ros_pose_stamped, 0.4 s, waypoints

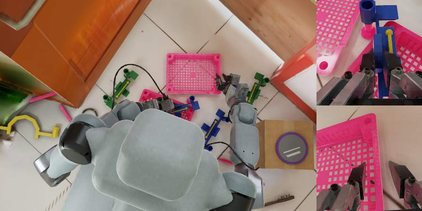R 498 -113 30, 59 44 -67, 34 -89 -29, 34. L 284 20 69, 43 -56 -71, -79 -61 -1, 10. Camera 1 -3 1792, 15 6 -99, 37 -93 0
right_pose: {position: {x: 0.4980, y: -0.1134, z: 0.0305}, orientation: {x: -0.909, y: -0.110, z: -0.349, w: 0.202}}
right_gripper: {position: 0.0337}
left_pose: {position: {x: 0.2838, y: 0.0203, z: 0.0691}, orientation: {x: 0.829, y: -0.409, z: 0.344, w: 0.166}}
left_gripper: {position: 0.0099}

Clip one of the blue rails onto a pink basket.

right_pose: {position: {x: 0.5006, y: -0.1105, z: 0.0257}, orientation: {x: -0.909, y: -0.105, z: -0.349, w: 0.201}}
right_gripper: {position: 0.0000}
left_pose: {position: {x: 0.2837, y: 0.0205, z: 0.0691}, orientation: {x: 0.829, y: -0.409, z: 0.344, w: 0.166}}
left_gripper: {position: 0.0000}
